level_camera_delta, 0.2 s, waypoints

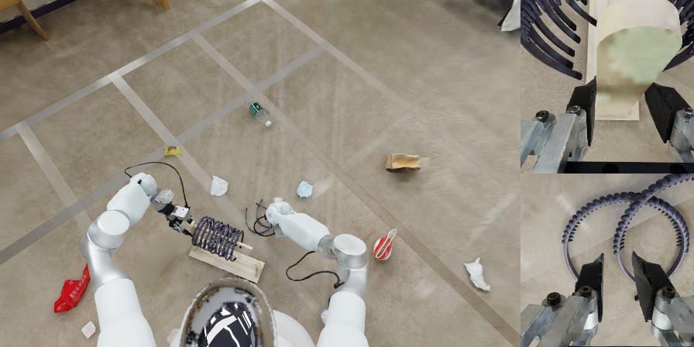R 91 1464 515, -3 96 29, -99 1 -15, 23. L -248 1347 407, 55 76 -35, -37 -16 -92, 38. Camera 1510, 2 89 45, 100 -2 0

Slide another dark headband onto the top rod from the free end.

R500511503500500500501 L500500500500500500462
